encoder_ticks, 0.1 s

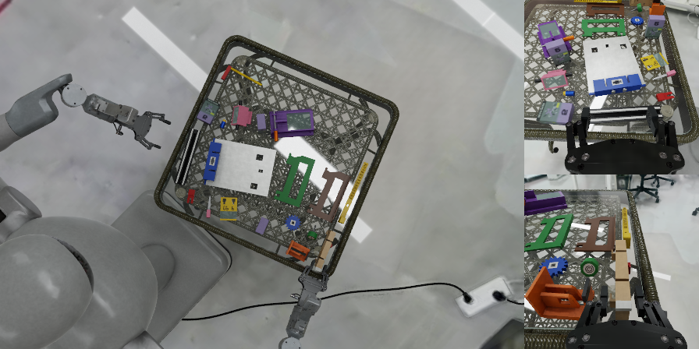R joints -21 57 -10 -76 54 -24 25, 435 -418 47, 90 37 -25, 38 -93 0, 32. L joints 8 63 2 -111 -38 20 -53, 381 197 182, 36 -79 -50, -91 -41 -1, 69. Camera 414 -191 1491, 7 7 -99, 71 -70 0
1805,2698,1929,1185,2661,1776,2332,32,2141,2765,2068,786,1620,2273,1446,69

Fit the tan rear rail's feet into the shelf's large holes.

1837,2686,1915,1201,2652,1787,2336,31,2141,2765,2068,786,1620,2273,1446,69
